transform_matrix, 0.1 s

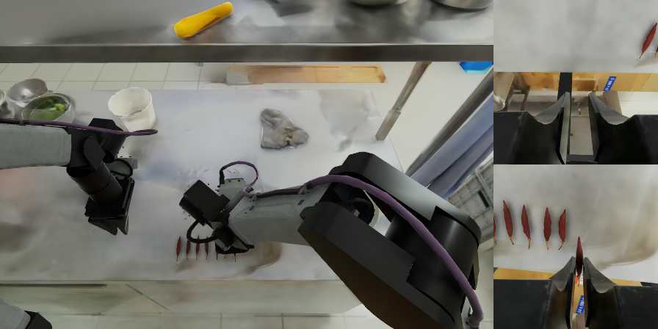R 243 22 65, 39 6 -92, 14 -99 -1, 8. L 245 277 117, -1 0 -100, 8 -100 0, 20. Camera 23 -28 700, 58 4 -82, 7 -100 -1
right matrix: 0.911 0.141 0.388 0.243 0.128 -0.990 0.060 0.022 0.393 -0.005 -0.920 0.065; gripper: 0.008
left matrix: 0.997 0.080 -0.011 0.245 0.080 -0.997 0.001 0.277 -0.011 -0.002 -1.000 0.117; gripper: 0.020

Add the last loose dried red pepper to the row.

right matrix: 0.887 0.078 0.456 0.257 0.069 -0.997 0.037 0.025 0.457 -0.001 -0.889 0.036; gripper: 0.007
left matrix: 0.997 0.080 -0.009 0.245 0.081 -0.997 0.001 0.277 -0.009 -0.002 -1.000 0.117; gripper: 0.021
